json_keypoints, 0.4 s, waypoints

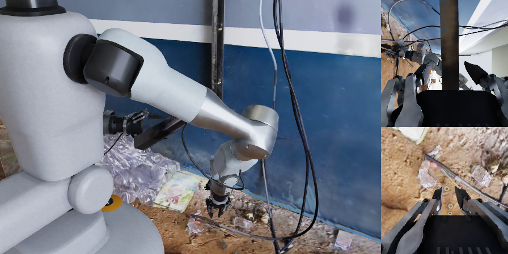R 450 -206 76, 23 23 -95, 73 -68 1, 29. L 361 -41 448, 44 -90 0, 0 0 100, 75. Camera -478 -712 955, 75 50 -42, 56 -83 0
{"right": {"points": [421.9, -233.1, 189.4, 431.8, -188.9, 75.7, 467.3, -222.2, 76.2]}, "left": {"points": [308.3, 67.1, 448.7, 361.0, -40.8, 495.8, 360.7, -40.7, 400.8]}}

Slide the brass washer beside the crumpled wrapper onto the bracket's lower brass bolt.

{"right": {"points": [417.2, -239.4, 136.1, 423.8, -194.2, 22.4, 459.7, -228.5, 21.7]}, "left": {"points": [307.9, 67.1, 448.7, 360.8, -40.9, 495.0, 360.5, -40.6, 401.4]}}
